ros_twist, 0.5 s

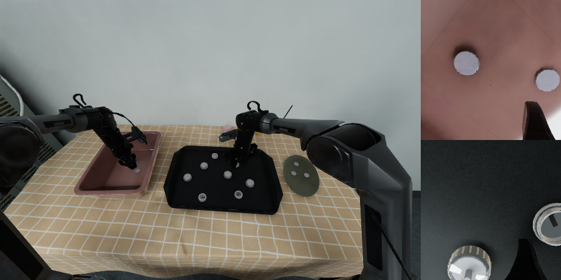R 396 -109 30, 2 1 -100, 43 -90 0, 43. L 376 316 62, 6 -5 -100, -75 -67 -1, 33. Camera -2 13 534, 73 -1 -68, -1 -100 0

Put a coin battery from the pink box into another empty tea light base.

right_twist: {linear: {x: 0.000, y: 0.000, z: 0.000}, angular: {x: 0.00, y: 0.00, z: 0.00}}
right_gripper: {position: 0.043}
left_twist: {linear: {x: -0.002, y: -0.002, z: -0.002}, angular: {x: 0.00, y: 0.00, z: 0.00}}
left_gripper: {position: 0.033}
